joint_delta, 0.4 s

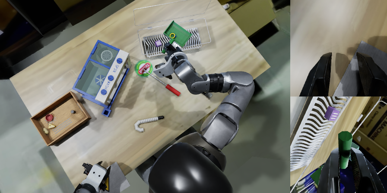R joints -7 -66 16 -38 -67 49 69, 282 -300 107, 69 -42 -60, 70 17 69, 13. L joints 14 89 -6 -18 -34 2 -51, 176 183 30, 12 -60 -79, -98 -19 0, 31. Camera 149 -13 835, 10 -12 -99, -76 -65 0

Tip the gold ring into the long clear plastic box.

R478496488531518503513487 L500500500500500500500501
